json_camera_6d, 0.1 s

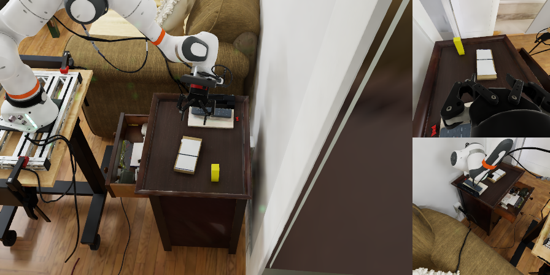R -52 -57 1354, -19 98 7, -97 -20 15, 88. Camera 1141, 0 -60 -80
{"arm": {"position": [-0.052, -0.057, 1.354], "rotation": [-0.156, 0.039, -0.987, -0.969, -0.199, 0.146], "gripper": 0.088}}

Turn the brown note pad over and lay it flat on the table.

{"arm": {"position": [-0.051, -0.055, 1.355], "rotation": [-0.156, 0.038, -0.987, -0.969, -0.198, 0.146], "gripper": 0.088}}
